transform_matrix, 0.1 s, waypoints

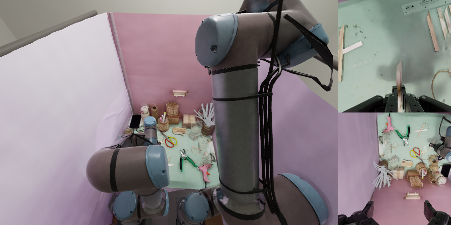R 370 -237 720, 46 -2 -89, 3 100 -1, 88. L 404 86 60, 0 0 -100, 34 94 0, 9. Camera -127 -34 987, 70 0 -71, 2 -100 1
right matrix: -0.887 0.029 0.461 0.370 0.019 1.000 -0.024 -0.237 -0.462 -0.013 -0.887 0.720; gripper: 0.088
left matrix: -0.941 0.338 0.004 0.404 0.338 0.941 -0.002 0.086 -0.004 -0.001 -1.000 0.060; gripper: 0.009

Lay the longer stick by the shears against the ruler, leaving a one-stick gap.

left matrix: -0.987 0.161 0.004 0.334 0.161 0.987 -0.001 0.168 -0.004 -0.001 -1.000 0.043; gripper: 0.000
